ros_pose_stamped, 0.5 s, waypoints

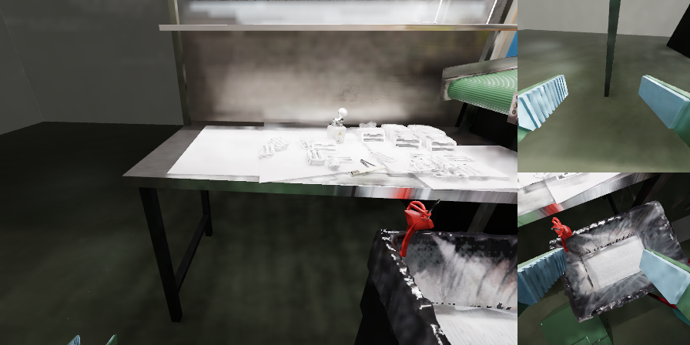R 468 -504 142, 42 -22 -88, -46 -89 1, 86. L 478 396 -304, 94 -1 -35, 0 -100 3, 86. Base. Head 0 26. Camera 131 1 332, 89 0 -45, 0 -100 0
right_pose: {position: {x: 0.4677, y: -0.5045, z: 0.1420}, orientation: {x: 0.943, y: -0.227, z: 0.235, w: 0.062}}
right_gripper: {position: 0.0859}
left_pose: {position: {x: 0.4783, y: 0.3961, z: -0.3044}, orientation: {x: 0.820, y: 0.008, z: 0.572, w: 0.012}}
left_gripper: {position: 0.0860}
base: {forward: 0.0000, left: 0.0000, turn_left: 0.000}
head: {pan: 0.000, tilt: 0.460}

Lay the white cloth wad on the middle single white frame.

right_pose: {position: {x: 0.4680, y: -0.5041, z: 0.1418}, orientation: {x: 0.943, y: -0.226, z: 0.236, w: 0.062}}
left_pose: {position: {x: 0.4785, y: 0.3959, z: -0.3045}, orientation: {x: 0.820, y: 0.009, z: 0.573, w: 0.011}}
base: {forward: 0.0243, left: -0.0063, turn_left: 0.040}
